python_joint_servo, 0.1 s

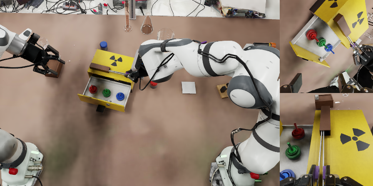R joints 40 24 15 -116 105 168 -126, 418 21 150, 18 68 -71, 97 -25 0, 20. L joints -22 -17 19 -148 -49 114 -4, 371 341 272, -14 -75 -64, 54 -60 59, 65. Camera -198 -30 1184, 44 -1 -90, 2 -100 2
right.servo_j([0.694, 0.424, 0.254, -2.026, 1.826, 2.934, -2.203])
right.gripper.move(0.020)
left.servo_j([-0.378, -0.289, 0.336, -2.585, -0.854, 1.989, -0.069])
left.gripper.move(0.065)

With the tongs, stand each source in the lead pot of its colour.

right.servo_j([0.721, 0.518, 0.256, -1.899, 1.754, 2.966, -2.123])
right.gripper.move(0.010)
left.gripper.move(0.064)
